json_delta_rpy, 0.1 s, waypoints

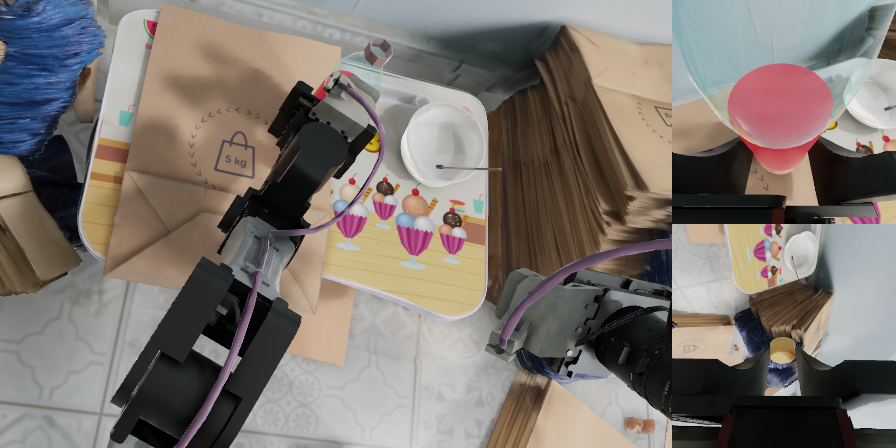R 228 -256 584, 57 -6 -82, 80 -16 57, 34. L 528 -104 311, 83 -50 -23, -52 -85 -1, 62. Camera 146 196 1104, 26 -34 -90, -8 -94 33

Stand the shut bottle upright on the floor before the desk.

{"right": {"position": {"x": -0.8, "y": -0.1, "z": -0.5}, "rotation": {"roll": 0.1, "pitch": -0.1, "yaw": -0.7}, "grip": 0.00}, "left": {"position": {"x": -61.5, "y": -14.7, "z": 30.0}, "rotation": {"roll": -2.3, "pitch": -2.9, "yaw": 2.7}, "grip": 0.24}}
